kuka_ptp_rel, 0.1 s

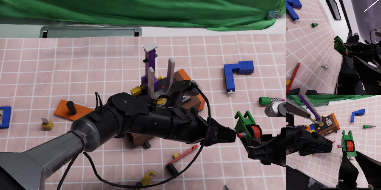R joints 2 68 -46 27 44 -20, 286 -210 175, 47 34 -81, 22 -94 -27, 32. L joints -39 112 -78 -88 46 48, 302 -141 181, 3 -93 -37, -47 -34 82, 20. Camera -1 14 861, 49 1 -87, 3 -100 0

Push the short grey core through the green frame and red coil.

R: PTP_REL {A1 -0.14, A2 -0.03, A3 0.09, A4 0.29, A5 0.02, A6 -0.40}
R: GRIP(0.0)
L: GRIP(18.8)
